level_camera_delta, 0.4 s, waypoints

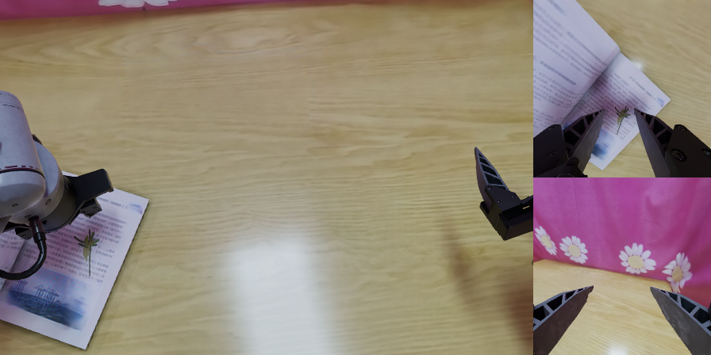R 266 648 289, -34 26 90, 94 0 35, 82. L -242 793 243, -1 100 6, 92 -2 38, 42. Camera 844, 0 93 36, 100 0 0

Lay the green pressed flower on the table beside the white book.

L500511496494497499499
